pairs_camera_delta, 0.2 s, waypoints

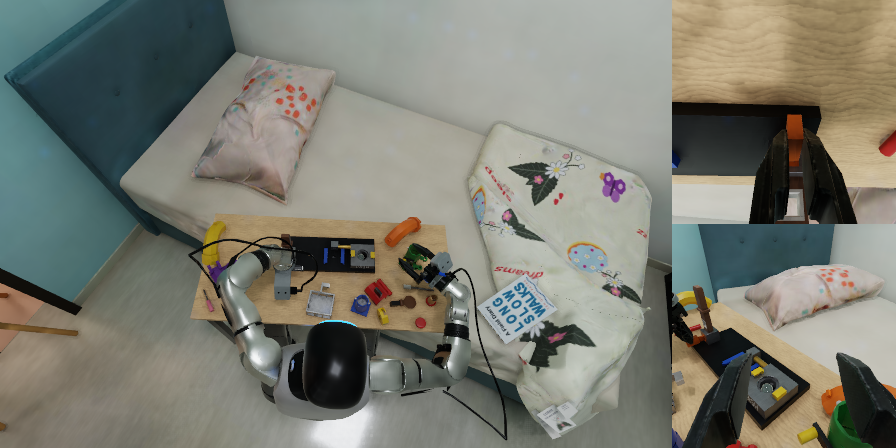R 207 84 1029, -70 -63 33, 71 -61 35, 60. L -157 140 1170, -1 25 97, -100 -4 0, 10. Camera 1226, 2 -48 -87

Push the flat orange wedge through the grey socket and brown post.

R: position x=+0 y=+0 z=+0 rotation rx=+0.1 ry=+0.0 rz=-0.1 | L: position x=-1 y=-14 z=+1 rotation rx=+2.3 ry=-0.2 rz=-0.5 grip=-10
